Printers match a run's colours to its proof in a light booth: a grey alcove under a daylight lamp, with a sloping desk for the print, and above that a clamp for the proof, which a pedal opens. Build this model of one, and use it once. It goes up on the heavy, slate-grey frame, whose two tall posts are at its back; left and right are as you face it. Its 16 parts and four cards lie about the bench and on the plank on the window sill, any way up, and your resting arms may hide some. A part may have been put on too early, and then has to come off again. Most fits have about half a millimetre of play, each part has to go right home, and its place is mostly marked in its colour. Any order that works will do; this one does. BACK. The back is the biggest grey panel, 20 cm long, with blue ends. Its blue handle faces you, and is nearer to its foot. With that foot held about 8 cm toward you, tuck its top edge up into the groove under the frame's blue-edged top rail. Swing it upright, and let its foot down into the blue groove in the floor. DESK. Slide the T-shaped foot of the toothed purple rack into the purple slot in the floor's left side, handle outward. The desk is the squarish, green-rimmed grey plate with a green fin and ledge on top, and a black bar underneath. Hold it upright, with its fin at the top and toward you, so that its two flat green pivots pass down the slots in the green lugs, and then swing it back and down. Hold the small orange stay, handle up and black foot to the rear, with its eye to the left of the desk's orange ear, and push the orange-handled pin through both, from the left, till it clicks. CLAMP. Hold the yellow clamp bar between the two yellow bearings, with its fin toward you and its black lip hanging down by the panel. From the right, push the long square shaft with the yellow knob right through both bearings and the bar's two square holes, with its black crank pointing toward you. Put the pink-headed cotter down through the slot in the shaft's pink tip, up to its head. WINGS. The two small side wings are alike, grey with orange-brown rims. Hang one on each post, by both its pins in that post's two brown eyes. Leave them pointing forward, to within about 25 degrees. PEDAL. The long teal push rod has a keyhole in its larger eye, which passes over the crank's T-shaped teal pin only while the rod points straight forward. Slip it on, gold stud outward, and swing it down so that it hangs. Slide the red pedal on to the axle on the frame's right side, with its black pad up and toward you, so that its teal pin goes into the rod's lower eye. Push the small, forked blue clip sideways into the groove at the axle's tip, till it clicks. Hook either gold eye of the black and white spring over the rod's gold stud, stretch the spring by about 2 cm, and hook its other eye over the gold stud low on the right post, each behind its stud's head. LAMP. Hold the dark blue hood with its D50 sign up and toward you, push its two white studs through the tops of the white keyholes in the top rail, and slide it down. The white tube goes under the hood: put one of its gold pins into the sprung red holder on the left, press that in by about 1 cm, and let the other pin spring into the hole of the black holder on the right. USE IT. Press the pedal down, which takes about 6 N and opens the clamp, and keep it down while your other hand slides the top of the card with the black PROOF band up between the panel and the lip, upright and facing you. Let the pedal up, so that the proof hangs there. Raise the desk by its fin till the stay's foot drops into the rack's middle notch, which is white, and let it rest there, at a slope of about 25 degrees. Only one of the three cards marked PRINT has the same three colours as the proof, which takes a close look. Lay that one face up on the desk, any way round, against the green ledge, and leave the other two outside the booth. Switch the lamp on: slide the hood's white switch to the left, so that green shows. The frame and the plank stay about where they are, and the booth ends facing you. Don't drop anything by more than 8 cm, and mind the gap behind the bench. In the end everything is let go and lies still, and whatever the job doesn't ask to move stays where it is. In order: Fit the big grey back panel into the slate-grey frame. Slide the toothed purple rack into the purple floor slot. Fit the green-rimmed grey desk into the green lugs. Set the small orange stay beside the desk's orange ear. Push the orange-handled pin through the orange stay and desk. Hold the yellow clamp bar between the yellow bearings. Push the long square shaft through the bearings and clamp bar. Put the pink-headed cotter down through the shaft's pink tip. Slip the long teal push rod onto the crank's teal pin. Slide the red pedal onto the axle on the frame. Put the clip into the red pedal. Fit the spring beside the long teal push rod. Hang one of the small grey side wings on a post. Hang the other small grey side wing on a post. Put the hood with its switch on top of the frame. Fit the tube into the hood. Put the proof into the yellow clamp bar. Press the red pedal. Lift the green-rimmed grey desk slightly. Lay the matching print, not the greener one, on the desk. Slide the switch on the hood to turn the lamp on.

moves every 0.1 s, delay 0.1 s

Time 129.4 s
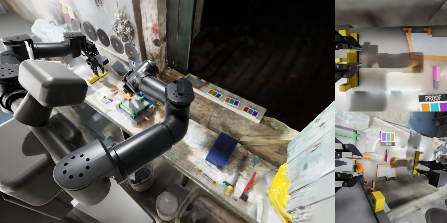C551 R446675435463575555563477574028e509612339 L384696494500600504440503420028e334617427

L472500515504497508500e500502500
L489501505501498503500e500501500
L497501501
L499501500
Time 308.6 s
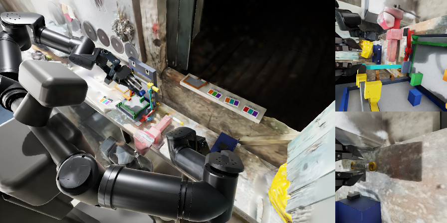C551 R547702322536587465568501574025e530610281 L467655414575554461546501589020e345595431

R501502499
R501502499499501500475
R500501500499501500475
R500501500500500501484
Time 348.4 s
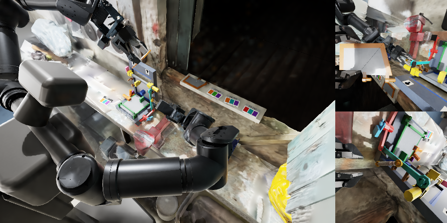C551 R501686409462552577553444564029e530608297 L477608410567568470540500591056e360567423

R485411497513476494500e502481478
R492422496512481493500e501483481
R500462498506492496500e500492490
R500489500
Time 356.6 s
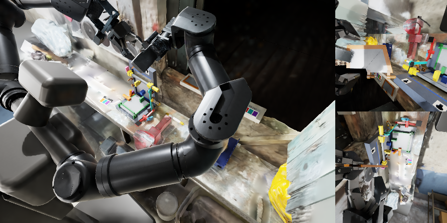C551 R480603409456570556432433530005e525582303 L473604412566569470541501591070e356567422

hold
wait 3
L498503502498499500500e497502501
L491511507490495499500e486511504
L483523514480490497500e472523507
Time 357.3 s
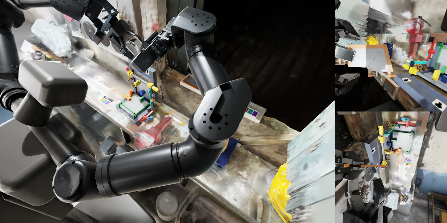C551 R480603409456570556432433530005e525582303 L472604413567567469539503592070e354568422

L476535521471484495500e460536507
L472542523463478494500e452546505
L471546523457474494500e449554499
L471548523453472494500e450559493
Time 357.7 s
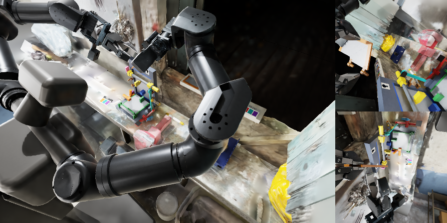C551 R480603409456570556432433530005e525582303 L463616421582544463518542589070e338583424

L472550521452471495500e454561486
L474552516454472497500e460559481
L478549508459476498500e468551479
L483541502467483499500e478539481
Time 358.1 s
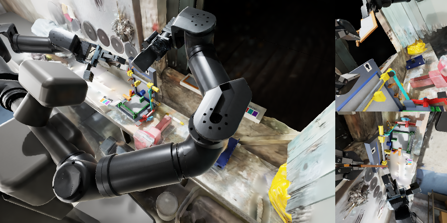C551 R480603409456570556432433530005e525582303 L453633429597517480494588547070e321605419

L489528499479490500500e488523487
L496513498492496501500e495511495
hold
L501498499
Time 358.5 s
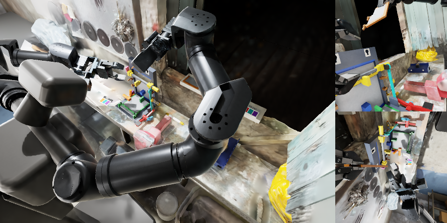C551 R480603409456570556432433530005e525582303 L449643430599513489490597523070e316614414

hold
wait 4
R499502501499500499495e499500503
R497506502496501496495e498499508
R493511503492502492495e495497514
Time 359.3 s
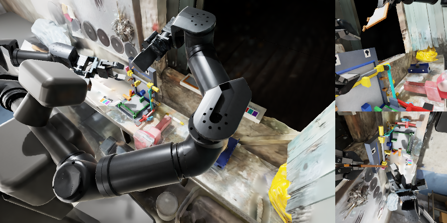C551 R480604409457572555431435532005e524582304 L449642430599513489490597523070e316614414

R489514502489503488495e493496519
R485515499487503486495e491496522
R483514495486503485495e490496523
R484513492486503485495e489496522
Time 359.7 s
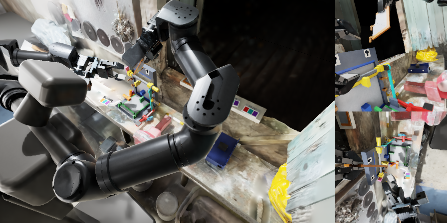C551 R477609409475586544424454545005e521581311 L449642430599513489490597523070e316614414

R486510490488502487495e490497520
R488507490490501490495e492498515
R492505493494500494495e495499510
R495503498498500498495e498500504
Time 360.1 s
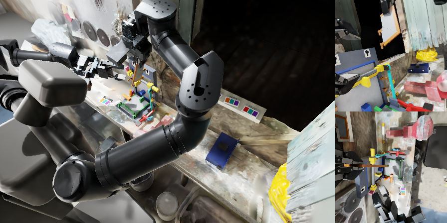C551 R473612406491595530419476554005e518579318 L449642430599513489490597523070e316614414

R499501499
hold
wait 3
R496506502499500499495e497498503
R486520506498501497495e491492509
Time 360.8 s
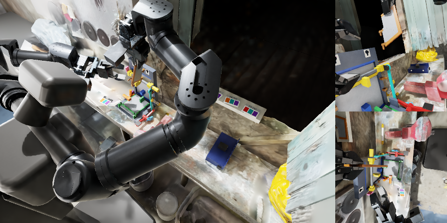C551 R472613405492595529419477554005e517579320 L449642430599513489490597523070e316614414

R476540510496503494495e483484516
R475557510495504490495e475477521
R486565509497505487495e469473521
R502565506499506484495e467473519
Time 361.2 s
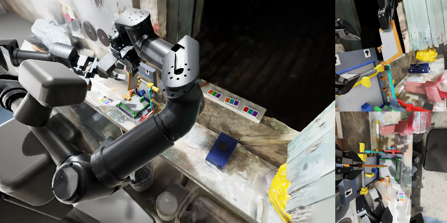C551 R464630410501597525421485560005e510573325 L449642430599513489490597523070e316614414

R517557503500506483495e468475516
R523543500501505485495e473480512
R521524499501503489495e482487506
R511509499500501494495e492494502
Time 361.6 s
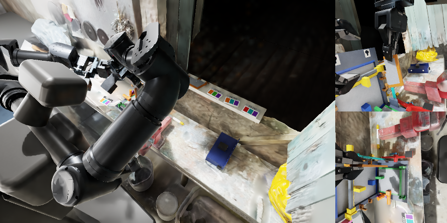C551 R468650411521594525425499566005e500565331 L449642430599513489490597523070e316614414

R504501500
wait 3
R502500501
R502500502
R502500502e510510500
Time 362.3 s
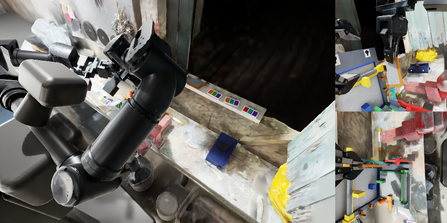C551 R470651411524594525425502566005e498564331 L449642430599513489490597523070e316614414

R502501502e512513500
R500502502
R501501502
R501499502
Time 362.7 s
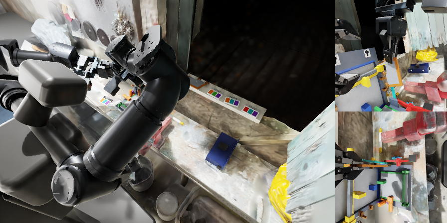C551 R471651412525593525425502566005e501567332 L449642430599513489490597523070e316614414

R501499502e510512500
R501500503e511514500
R500502503
R501500503
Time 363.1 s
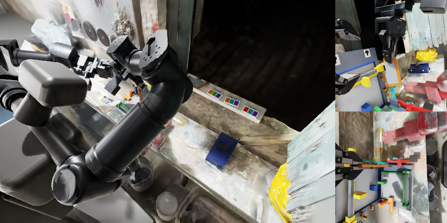C551 R471651412525594525425503566005e503570332 L449642430599513489490597523070e316614414

R502499503
R503499504e507510499
R503499504e509511499
R501501501
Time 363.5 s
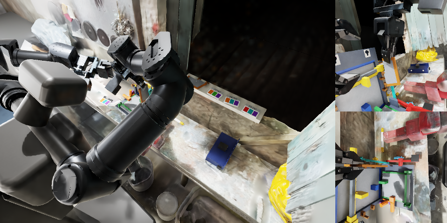C551 R472651414525593526425502566005e504572332 L449642430599513489490597523070e316614414

R501501501
R502500502
R502500503
R502500503e507510500
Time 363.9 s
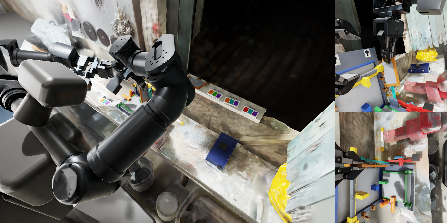C551 R473651414525594525425502566005e505574333 L449642430599513489490597523070e316614414

R502500502e508512500
R501502501
R501501501
R502500502
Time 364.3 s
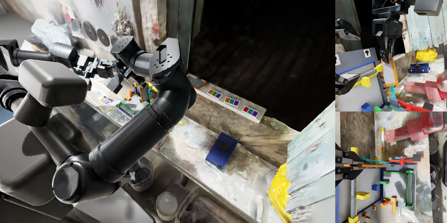C551 R473651415525593525425502566005e506577333 L449642430599513489490597523070e316614414

R502500502
R502500502
Re505508499
Re505507499
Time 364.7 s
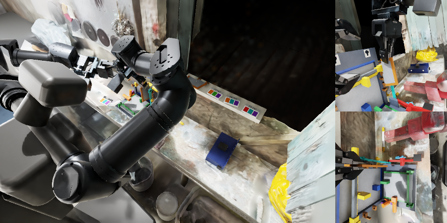C551 R474651415525593525425502566005e507577333 L449642430599513489490597523070e316614414

hold
hold
hold
hold
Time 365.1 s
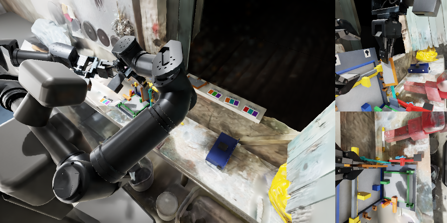C551 R474651415525594525425502566005e507579333 L449642430599513489490597523070e316614414

hold
R500500500500499501495
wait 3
R499501500
R499502500
R499502500e504508500
R500502500e504509500
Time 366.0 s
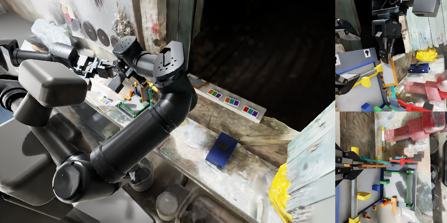C551 R474651415524594526424502565005e508579333 L449642430599513489490597523070e316614414

R499503500
R499503500
R499502500
R500502500
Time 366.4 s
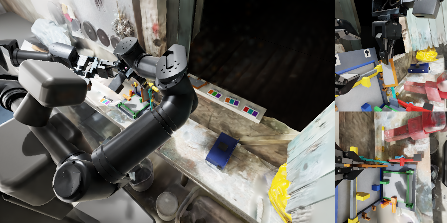C551 R474652416524594526424501565005e509582333 L449642430599513489490597523070e316614414

R500503500
R499503500e504508500
R500504500e504509500
R500500500
R500500500
hold
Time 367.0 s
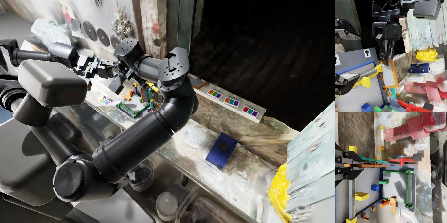C551 R474653416524594525424501565005e510584333 L449642430599513489490597523070e316614414

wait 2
R500498500
R500496499
R500497500
R500498500
hold
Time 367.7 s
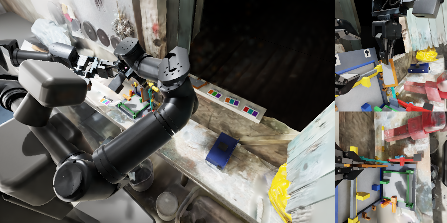C551 R474652416524594525424501566005e510583333 L449642430599513489490597523070e316614414

hold
R499499500
R499500499
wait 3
R500501500
R500502500
R500503500
R499504500e503508501
R499504500e503509501
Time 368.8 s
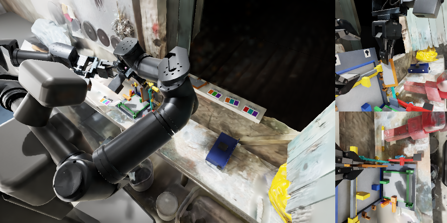C551 R474652416524594526424501565005e510583333 L449642430599513489490597523070e316614414

R498505499
R500504499
R500504500
R500504500
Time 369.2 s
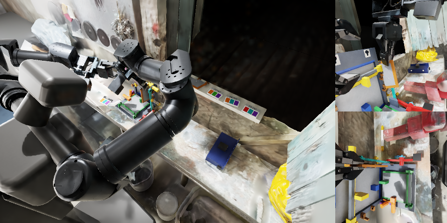C551 R474653415524594526424501565005e510585333 L449642430599513489490597523070e316614414

R500504500
R500504500
R500505500
R500505500e503509501
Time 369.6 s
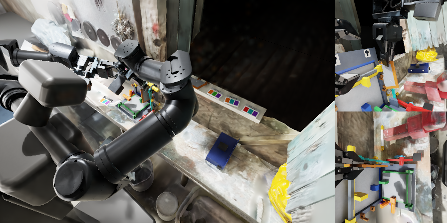C551 R474654415524594526424501565005e511586334 L449642430599513489490597523070e316614414

R500504499e503509501
R499503499
R499502500
hold
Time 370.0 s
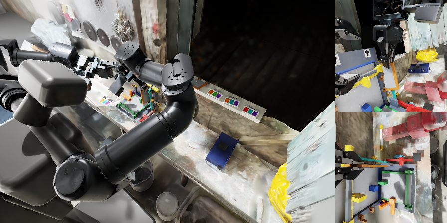C551 R474655415524594526424501565005e511588334 L449642430599513489490597523070e316614414

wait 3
R500501500500500500514
R500501500500500500514
R500501500500500500512
hold
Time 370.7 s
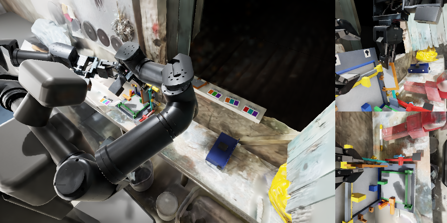C551 R473656415524594526424501565015e511588334 L449642430599513489490597523070e316614414

hold
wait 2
R498491497
R496482495
R497467495501500500490
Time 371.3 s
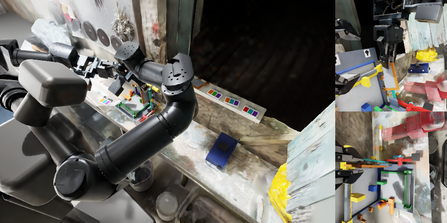C551 R473654414524594525424502565017e511588333 L449642430599513489490597523070e316614414

R500457496501500500490
R514452505501500500493
R527451513
R535451516
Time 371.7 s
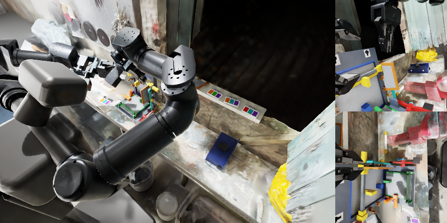C551 R475639414523594525424502565007e511582331 L449642430599513489490597523070e316614414

R533452516
R520470510
R506488504
R499498500
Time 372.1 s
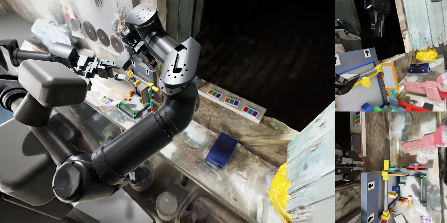C551 R486625419524594525425501566007e510578329 L449642430599513489490597523070e316614414

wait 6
R503501502501500499500e500499499
R512506507503500498500e500497498
R525512512505501497500e501495495
R539517515507502495500e502494492
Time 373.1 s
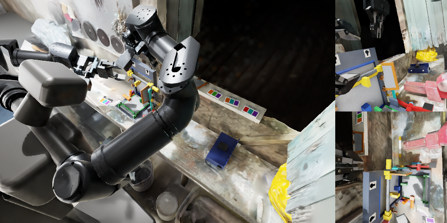C551 R488626421525593529424500565007e510577329 L449642430599513489490597523070e316614414

R551518515509502493500e503492490
R560519512509501492500e504491488
R567517508508500492500e503490486
R569514503507499492500e503490486
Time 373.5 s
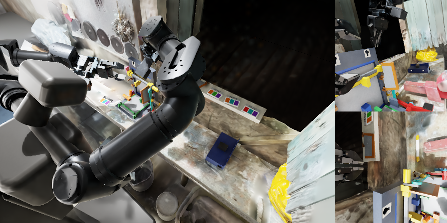C551 R507634428532585541424497565007e511574325 L449642430599513489490597523070e316614414

R568511497506498492500e503490485
R563508491505497492500e503491485
R555506488503497493500e503492487
R542504488501498495500e502494490
